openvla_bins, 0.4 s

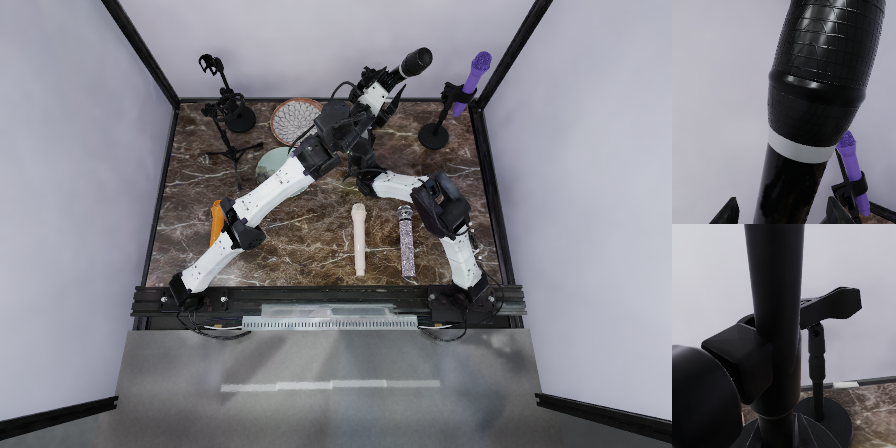R 63 -327 1030, 0 -93 36, 99 5 11, 16. L 126 -322 749, 64 -76 5, 76 65 10, 54. Camera 1034, 1 -35 -94

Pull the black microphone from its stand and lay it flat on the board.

128 128 128 128 128 127 0 128 128 128 127 129 128 0
